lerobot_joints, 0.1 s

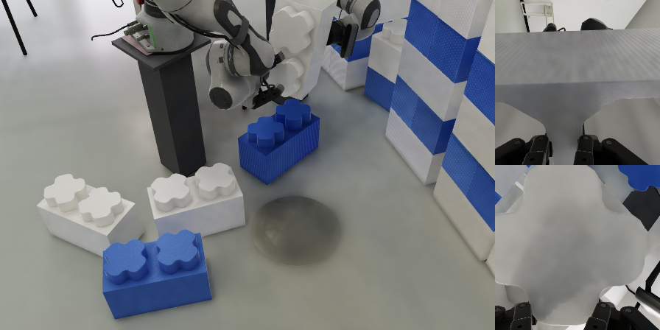R joints -47 59 31 -138 38 129 -26, 258 -101 515, -33 92 -22, -69 -39 -61, 54. L joints 30 76 -15 -126 -61 98 101, 243 55 514, -7 -97 25, 0 25 97, 26. Camera 1220 -1088 1367, -54 48 -69, 69 72 -5
{"right_j1.pos": -46.7, "right_j2.pos": 58.7, "right_j3.pos": 31.4, "right_j4.pos": -138.3, "right_j5.pos": 38.0, "right_j6.pos": 129.1, "right_j7.pos": -26.0, "right_grip.pos": 61, "left_j1.pos": 30.5, "left_j2.pos": 75.6, "left_j3.pos": -14.6, "left_j4.pos": -126.1, "left_j5.pos": -61.2, "left_j6.pos": 98.4, "left_j7.pos": 101.3, "left_grip.pos": 30}

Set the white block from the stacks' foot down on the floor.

{"right_j1.pos": -49.7, "right_j2.pos": 61.3, "right_j3.pos": 32.7, "right_j4.pos": -134.7, "right_j5.pos": 34.5, "right_j6.pos": 127.2, "right_j7.pos": -36.5, "right_grip.pos": 16, "left_j1.pos": 31.1, "left_j2.pos": 70.2, "left_j3.pos": -17.5, "left_j4.pos": -130.8, "left_j5.pos": -65.7, "left_j6.pos": 104.7, "left_j7.pos": 111.5, "left_grip.pos": 0}
